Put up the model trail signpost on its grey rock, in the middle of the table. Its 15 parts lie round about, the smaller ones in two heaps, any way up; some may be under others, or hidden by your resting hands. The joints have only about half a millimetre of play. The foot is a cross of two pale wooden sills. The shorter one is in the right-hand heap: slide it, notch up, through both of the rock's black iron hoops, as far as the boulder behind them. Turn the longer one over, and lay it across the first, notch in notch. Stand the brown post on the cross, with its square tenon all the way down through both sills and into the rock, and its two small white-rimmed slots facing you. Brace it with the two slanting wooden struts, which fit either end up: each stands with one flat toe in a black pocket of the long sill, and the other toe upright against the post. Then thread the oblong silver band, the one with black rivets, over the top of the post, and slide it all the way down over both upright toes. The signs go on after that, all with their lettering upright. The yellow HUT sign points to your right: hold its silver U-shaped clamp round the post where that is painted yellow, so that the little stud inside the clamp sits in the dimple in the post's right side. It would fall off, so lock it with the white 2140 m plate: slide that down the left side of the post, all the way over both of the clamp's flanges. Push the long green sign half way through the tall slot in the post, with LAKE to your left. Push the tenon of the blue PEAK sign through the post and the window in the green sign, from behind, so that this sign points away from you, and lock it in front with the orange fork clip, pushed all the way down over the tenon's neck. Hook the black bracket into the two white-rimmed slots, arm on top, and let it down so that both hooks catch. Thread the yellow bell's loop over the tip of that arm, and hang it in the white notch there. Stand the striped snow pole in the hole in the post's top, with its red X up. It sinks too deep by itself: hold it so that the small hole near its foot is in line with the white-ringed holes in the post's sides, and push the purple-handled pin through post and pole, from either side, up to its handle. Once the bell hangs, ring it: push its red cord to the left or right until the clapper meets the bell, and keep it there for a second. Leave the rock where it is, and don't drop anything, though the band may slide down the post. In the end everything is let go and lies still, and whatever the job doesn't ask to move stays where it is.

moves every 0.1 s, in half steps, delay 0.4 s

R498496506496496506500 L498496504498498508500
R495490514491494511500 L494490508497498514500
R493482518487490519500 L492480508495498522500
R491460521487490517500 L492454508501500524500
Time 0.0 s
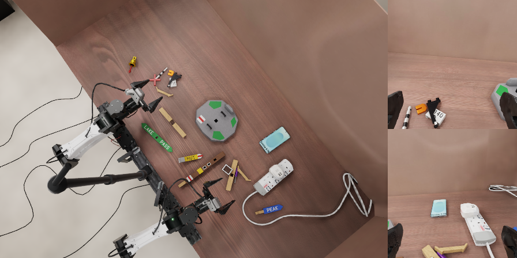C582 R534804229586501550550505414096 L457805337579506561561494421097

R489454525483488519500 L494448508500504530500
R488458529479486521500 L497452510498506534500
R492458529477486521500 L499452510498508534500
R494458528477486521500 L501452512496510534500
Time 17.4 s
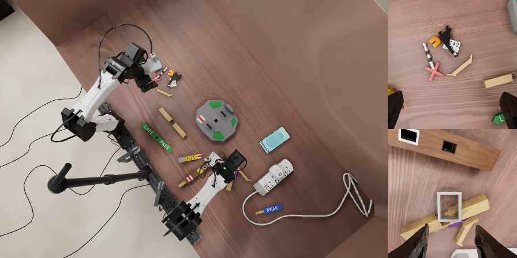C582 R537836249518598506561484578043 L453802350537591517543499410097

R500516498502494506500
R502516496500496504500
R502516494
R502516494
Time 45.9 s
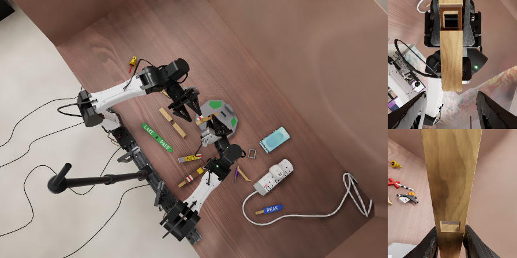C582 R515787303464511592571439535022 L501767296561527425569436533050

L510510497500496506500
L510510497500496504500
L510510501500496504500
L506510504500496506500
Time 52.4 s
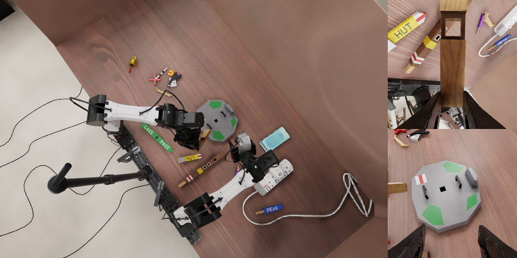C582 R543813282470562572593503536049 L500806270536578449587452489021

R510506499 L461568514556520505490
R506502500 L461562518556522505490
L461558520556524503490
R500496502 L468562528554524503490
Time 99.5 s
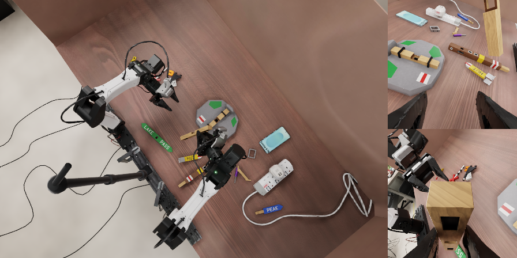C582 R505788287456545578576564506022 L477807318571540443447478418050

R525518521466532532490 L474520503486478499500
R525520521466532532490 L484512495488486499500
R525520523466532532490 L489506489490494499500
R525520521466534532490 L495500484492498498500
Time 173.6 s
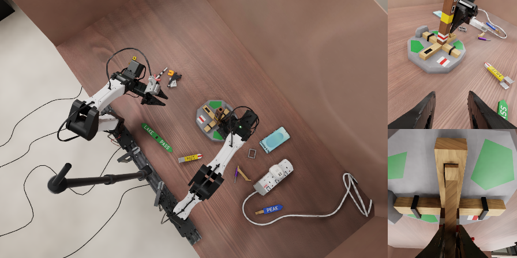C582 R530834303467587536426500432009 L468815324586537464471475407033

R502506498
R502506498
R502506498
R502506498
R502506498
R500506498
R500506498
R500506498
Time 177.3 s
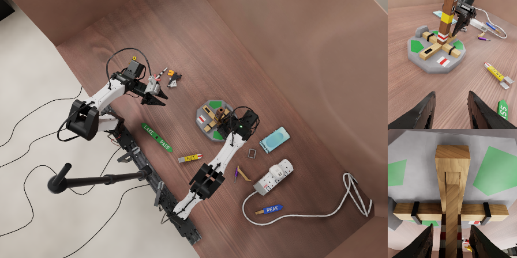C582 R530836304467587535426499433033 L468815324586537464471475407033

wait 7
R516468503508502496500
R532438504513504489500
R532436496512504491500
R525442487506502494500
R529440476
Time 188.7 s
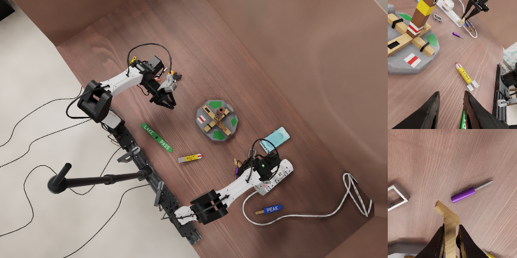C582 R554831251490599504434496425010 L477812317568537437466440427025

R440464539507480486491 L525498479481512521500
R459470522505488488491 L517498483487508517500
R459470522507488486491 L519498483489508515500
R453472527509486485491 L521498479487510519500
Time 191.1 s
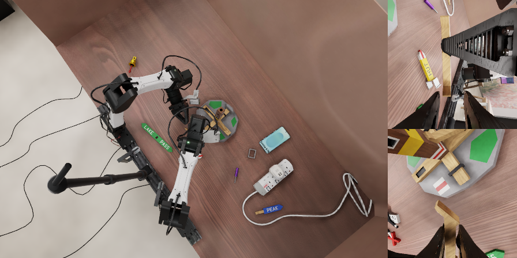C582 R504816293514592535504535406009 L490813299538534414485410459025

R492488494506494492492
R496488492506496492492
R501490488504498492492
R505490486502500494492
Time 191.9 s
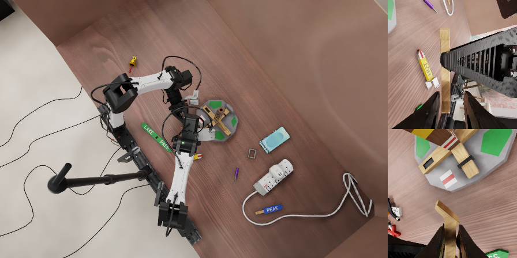C582 R500816295515591539510538408009 L490813299538533414485410459025

R504494494
R504500496
hold
hold
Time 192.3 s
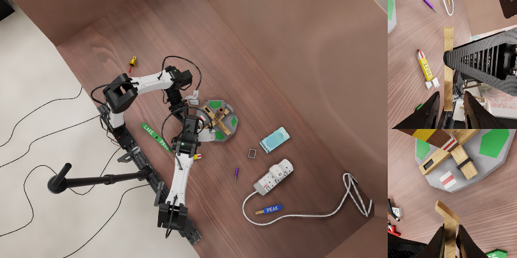C582 R500815294516590539510538408009 L490813299538533414485410459025

hold
hold
L502502496
L504506492
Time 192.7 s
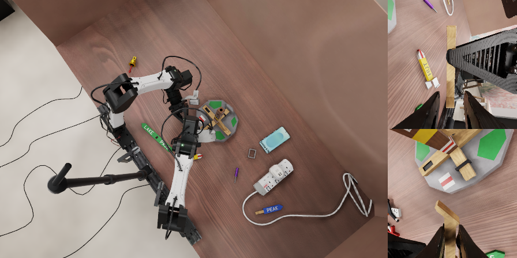C582 R500815293517590539511538408009 L490813299538533414485410459025

L503504488
L503502488
L501498488
L501496490
L501492490
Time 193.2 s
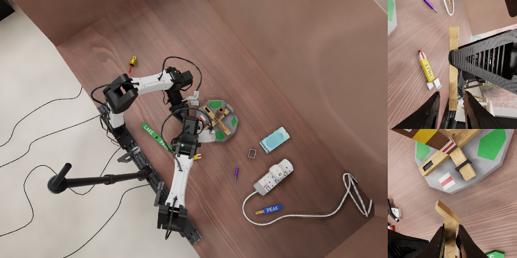C582 R500815293518590539511538408009 L491815298538533414484410458025

L503492490
L503492490
L504492492
L502492492
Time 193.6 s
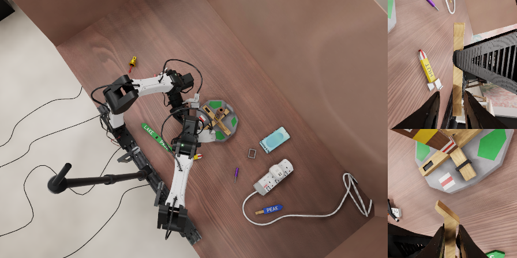C582 R500815293518590539511538408009 L491816296537534414485410458025

L502492492
L502490494
L502490494
L504490496498500498500
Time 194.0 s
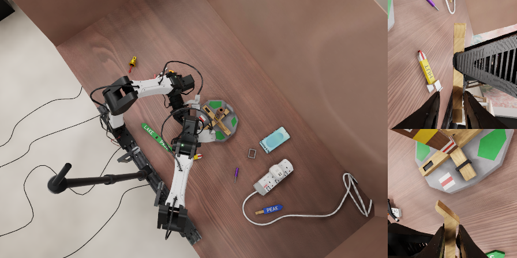C582 R500815293518590539511538408009 L492817295537534414485410458025

L502490494
L502490496
L502492496
L502492496
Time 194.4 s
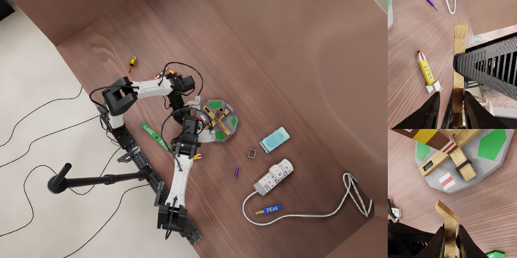C582 R500815293518590539511538408009 L492817294537534414486410458025

L502492496
L502492494
L504492494
L504492492
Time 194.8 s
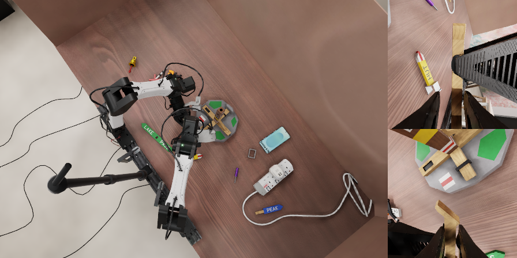C582 R500815293518590539511538408009 L492817293537534413485410459025

L504492492
L502490494
L500490496
L500488498
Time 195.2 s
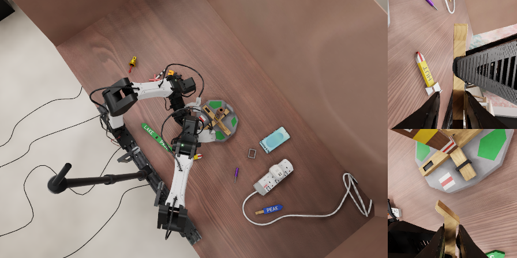C582 R500815293518590539511538408009 L493818292537534413485410459025

L500488498
L500488500
L500490500
L500492500
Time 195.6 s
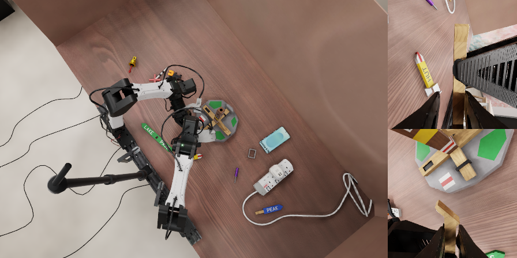C582 R500815293518590539511538408009 L493818291537534413485410459025

L500494500
hold
hold
hold
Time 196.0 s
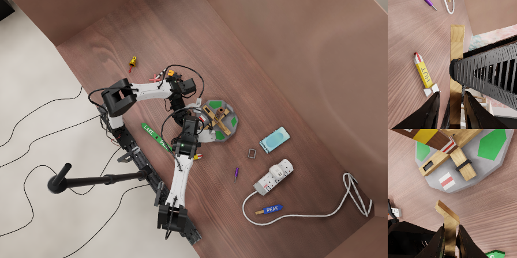C582 R500815293518590539511538408009 L493817291537533413485410459025

hold
L500500500500500500475
L500500500500500500475
L500500500500500500491
L500500500500500500491
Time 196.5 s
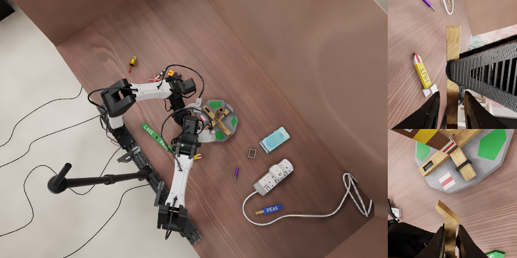C582 R500815293518590539511538408009 L493817291538533413485410459025

L500500500500500500491
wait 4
R498500500500500500516
R500500500500500500516
R500500500500500500512
hold
hold
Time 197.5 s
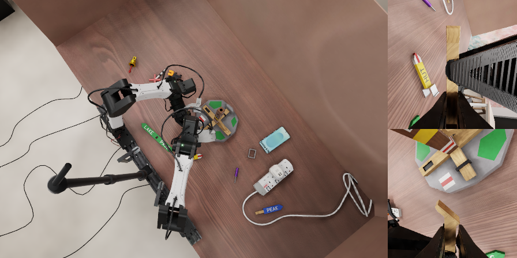C582 R500815293517590539511538408011 L493817291538533413485410459009

hold
R502484506504500500500
R503470514508500498500
R501468510506500498500
R500466504
R498464498
R498462494
R496458494502500500500
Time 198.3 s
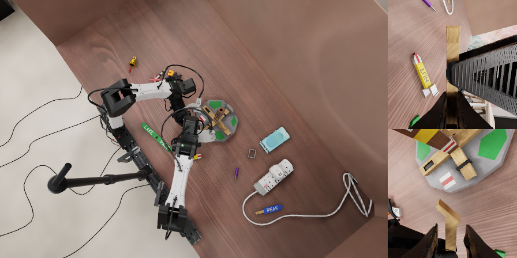C582 R500814293517590540511538408024 L493817291538533413485410459009

R494454494
R494450494
R492448492
R513470479500494498500 L511504515502498494491
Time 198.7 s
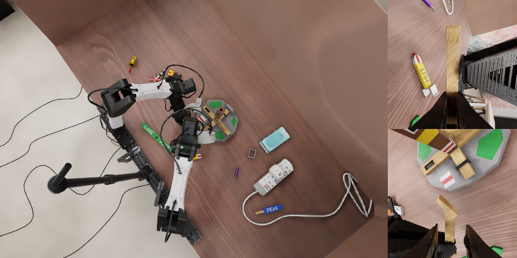C582 R500812291517590540511538408024 L493817291538533413485410459009

R534492468494486500500 L522508533505496488491
R534504470492484500500 L524508533505496488491
R542510466492472498500 L526508533509498481491
R540512464494458500500 L528510532513502473491
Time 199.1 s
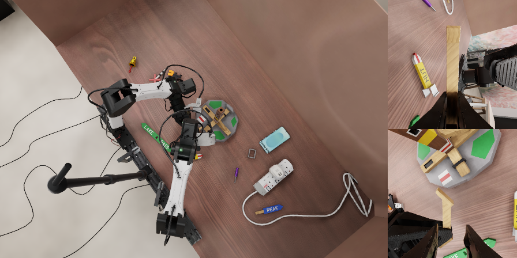C582 R499807288517591539511537408024 L493817291538533413485410459009

R548520463496448500500 L530510536518504465491
R544526467502440500500 L532512540522504459491
R537536474506434500500 L534512542524504455491
R533540480510434499500 L533512544524504455491
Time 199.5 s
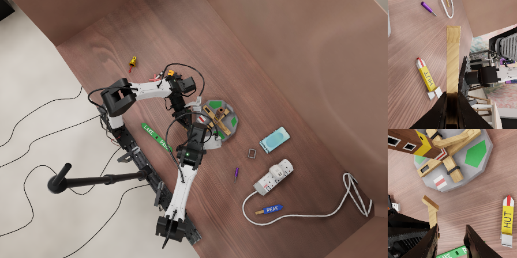C582 R506806284514591539517536408024 L495817293540533414478413456009

R531538480516434497500 L530514542524504457491
R531540480520436497500 L531514544524506457491
R529538478522438495500 L531514544526506457491
R527534478526440493500 L531514546528506456491
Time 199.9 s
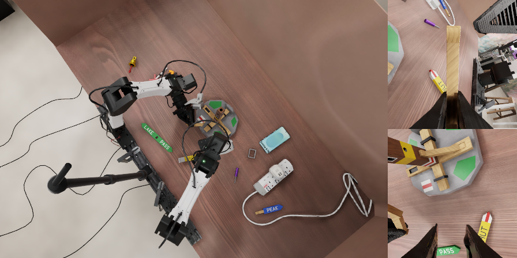C582 R516810277505591541536537414024 L498818297545533417460425448009

R525530477529442488500 L531512546528504454491
R525526475531446486500 L533512548530504456491
R523518473533448482500 L535518548528504460491
R523514473535452478500 L537522548528504462491
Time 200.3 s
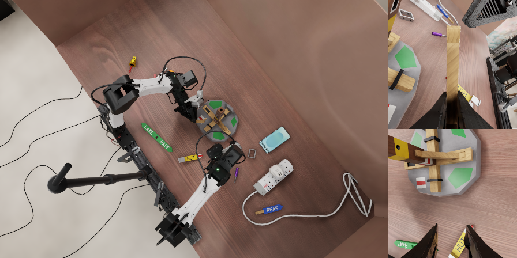C582 R524814273497586551557544430024 L501819302550532419443442442009

R521512473537454476500 L541528548526502468491
R518508471539458474500 L543530544525500475491
R516504471538462470500 L544534536523500481491
R514502471538464468500 L546538529521500485491
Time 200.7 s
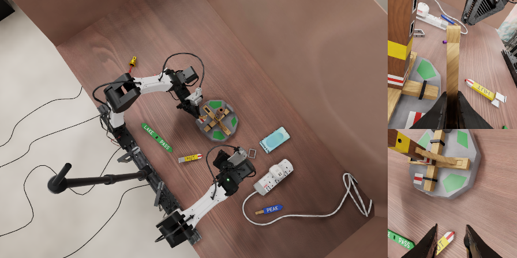C582 R531817267493578563574546451024 L505820308555531423430466437009

R512498469536466466500 L547550525519500487491
R512494469536470466500 L547556523519500489491
R505494482529476474500 L535550516514500495491
R501496486525480477500 L527548517510498499491
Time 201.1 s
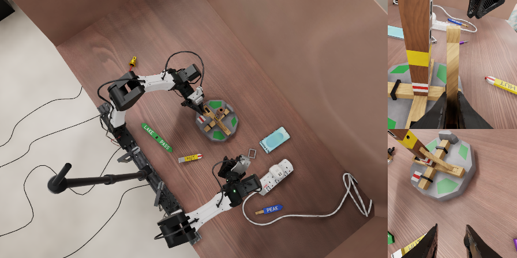C582 R536818261493567574587541471024 L510823312559531425425486435009

R501496486523484479500 L525544521508496500491
R503498484521486481500 L523546523508494500491
R501496488519488485500 L519540521506494502491
R501496490517490487500 L513534517502494506491
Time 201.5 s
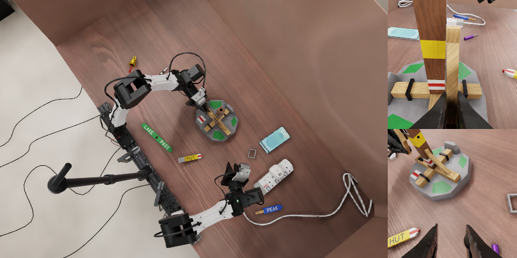C582 R540818256495557582595528486024 L515828314561532427424496435009

R501498488517492487500 L509530514500496508491
R501498488515492487500 L507528514500496508491
R500498492514492491500 L509526514500496508491
R500496492514492491500 L509526514500496508491
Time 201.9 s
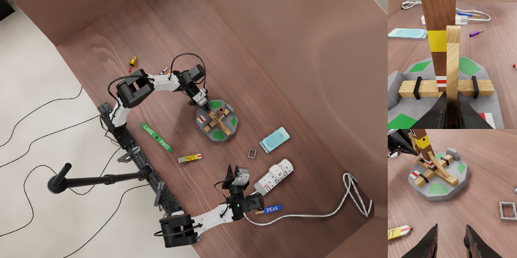C582 R541817253497551586598519492024 L517831315562532429424502435009

R499494490515494489500 L507520512500496506491
R499498490514494491500 L505510510
R496498496510496495500 L504502506
R496498500508496500500 L502500504
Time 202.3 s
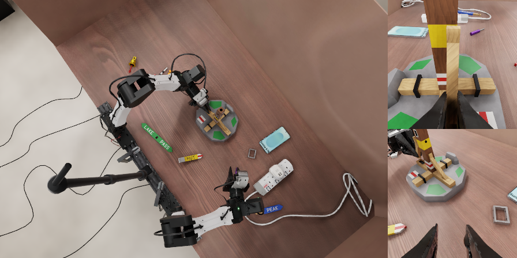C582 R542816251499546589599512495024 L518833316562533429424501434009

R496500500506496502500
R496498500506498502500
R496498500506498502500
R496500500504498504500
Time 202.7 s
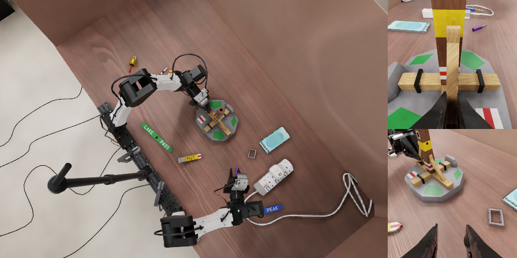C582 R542816250500543590600507496024 L518835316562535430425500434009

hold
hold
R500504500
R500506500
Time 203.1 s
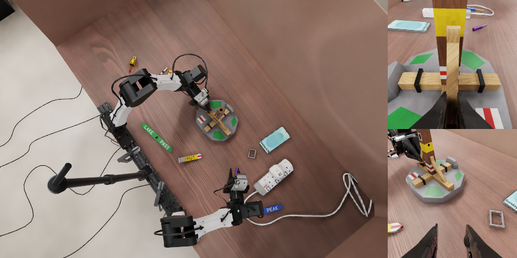C582 R542816250500542591600506497024 L518835316562535430425500434009

R502504500
hold
hold
hold
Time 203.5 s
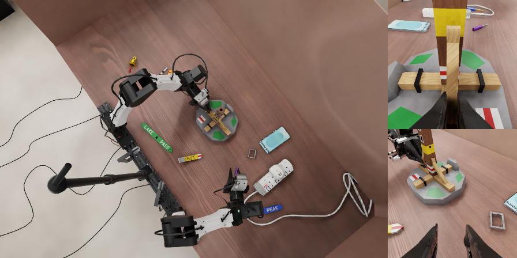C582 R542815250499541591600506498024 L518835316562535430425500434009

hold
L500502504
L499506510500498500491
L498508508
L498508508
L498506504
L498508502
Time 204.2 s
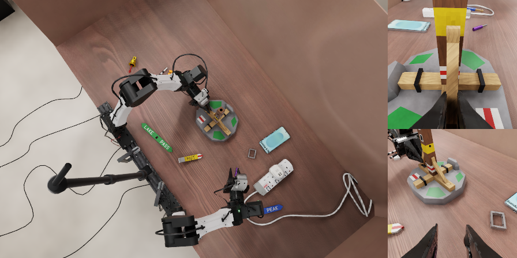C582 R542816250499541591600507498024 L518835316562535430425499434009

L498504502
L498504502
L498504502
L498504502
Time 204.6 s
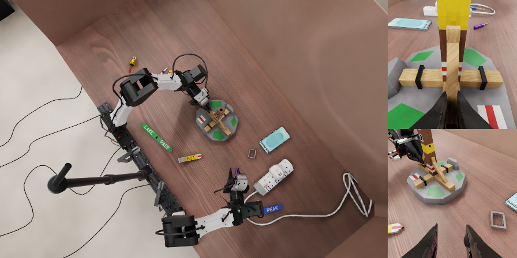C582 R542816250499541591600507498024 L518836317562535430425499433009

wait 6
L500502494
L499504490
L497506490
L493508490
L493508490
L493510490
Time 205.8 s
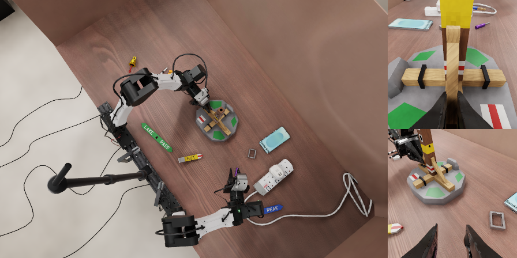C582 R542816250499541591600507498024 L519836318563534431426501433009

L494510492
L494506494
L498504496
L498502496
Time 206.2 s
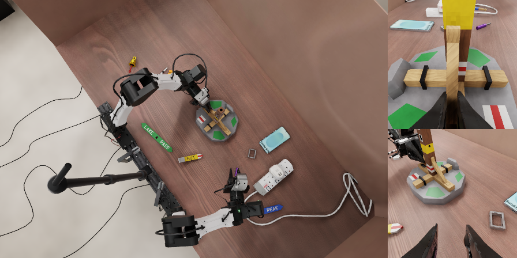C582 R542816250499541591600507498024 L519836318564534431426502433009

hold
hold
hold
hold
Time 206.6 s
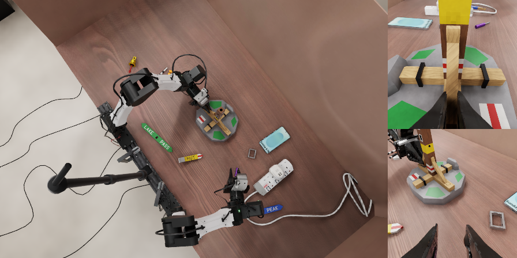C582 R542816250499541591600507498024 L518837317563534431426500433009

L500498498
L500500500
hold
L500500500
L500502500
hold
hold
L502502500
L502504500
L500504500
L500506500
L502506500
L502504500
L500504500
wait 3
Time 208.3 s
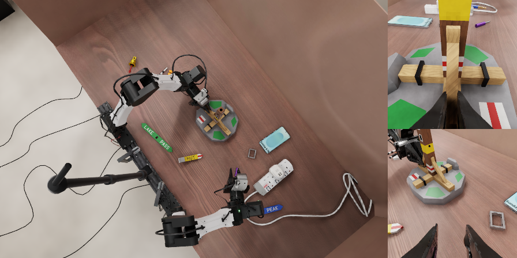C582 R542816250499541591600507498024 L518838317563535431426499432009

L508490498506502496491
L516478497508504494491
L512484499508502496491
L508488506506500498491
L503494510506498500491
L501498510504498502491
L497502510504498504491
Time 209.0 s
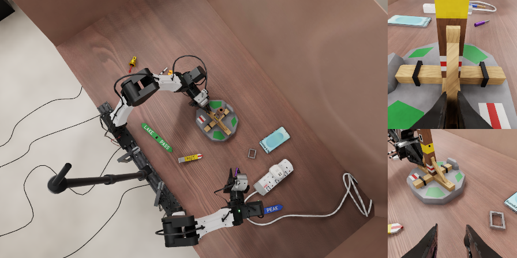C582 R542816250499541591600507498024 L518839317563535430426500433009

L499500510504498504491
L499502510506498506491
L499504510509496510491
L499504510508496508491
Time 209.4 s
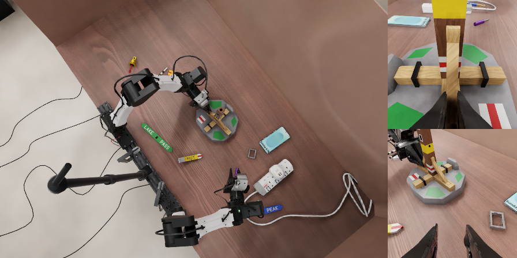C582 R542816250499541591600507498024 L518839316562536430425501434009

L499504510508496506491
L499504510506496506491
L499504510506496506491
L499504510506496506491
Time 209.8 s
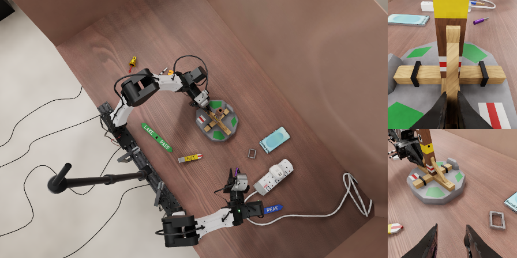C582 R542816250499541591600507498024 L518839316561537430425501434009

L499504510506496506491
L499502510506496504491
L498502508504496504491
L498502506
